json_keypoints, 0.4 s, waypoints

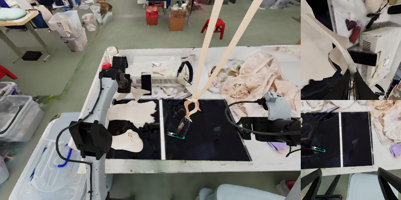R 278 -351 321, 50 -1 -87, 2 -100 2, 98. L 575 160 189, 56 -2 -83, 83 -1 56, 9. Camera 82 -24 716, 60 6 -80, 7 -100 -3
{"right": {"points": [218.3, -350.1, 424.3, 277.4, -292.4, 319.1, 279.6, -410.4, 321.9]}, "left": {"points": [507.4, 162.9, 288.8, 586.5, 160.0, 197.4, 562.7, 160.1, 181.3]}}

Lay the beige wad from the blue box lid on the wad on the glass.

{"right": {"points": [218.3, -350.0, 424.4, 277.3, -292.2, 319.2, 279.6, -410.4, 321.9]}, "left": {"points": [419.6, 164.1, 218.8, 471.9, 164.4, 110.3, 453.2, 164.2, 103.2]}}
